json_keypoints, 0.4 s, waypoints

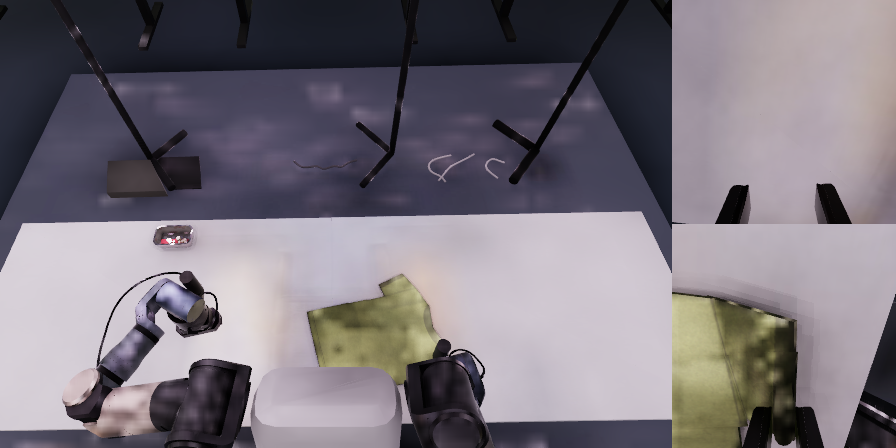R 91 -307 52, -2 -6 -100, -99 -15 3, 12. L 254 376 139, 0 0 -100, 21 -98 0, 39. Camera -122 -25 1336, 53 1 -85, -1 -100 -1
{"right": {"points": [93.6, -299.3, 171.8, 106.3, -304.2, 51.6, 75.0, -309.0, 52.6]}, "left": {"points": [254.1, 376.5, 259.1, 260.6, 347.5, 139.1, 248.3, 405.1, 139.0]}}

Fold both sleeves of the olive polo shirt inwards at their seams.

{"right": {"points": [180.5, -259.1, 196.5, 161.2, -282.2, 79.9, 143.1, -288.1, 85.8]}, "left": {"points": [254.1, 376.5, 259.0, 260.5, 347.4, 139.0, 248.2, 405.2, 138.9]}}
